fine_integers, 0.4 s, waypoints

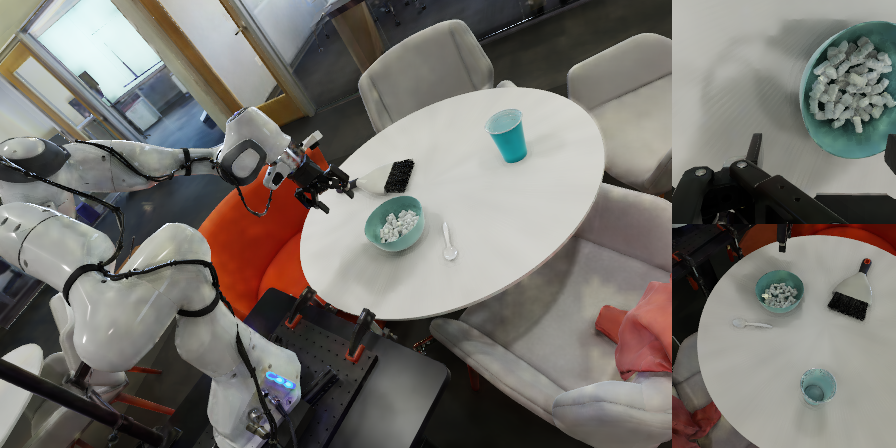R 450 126 172, 10 -18 -98, 49 -85 21, 88. Camera 6 -680 746, 37 75 -55, 54 -66 -52
45040,12583,17230,28375,7608,760,8755

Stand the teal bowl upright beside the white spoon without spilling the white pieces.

done
